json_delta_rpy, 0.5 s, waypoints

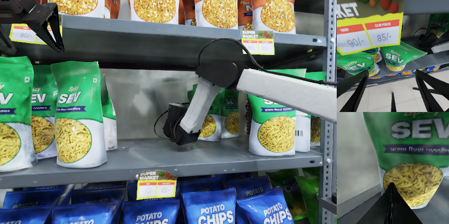R 563 -165 80, 71 -71 6, -71 -70 7, 0. L 199 277 277, 83 -15 -54, -18 -98 0, 97. Camera -150 64 156, 99 -16 -3, -16 -99 0

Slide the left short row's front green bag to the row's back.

{"right": {"position": {"x": 1.8, "y": -1.9, "z": 19.1}, "rotation": {"roll": 0.8, "pitch": -3.0, "yaw": 0.8}}, "left": {"grip": 1.00}}
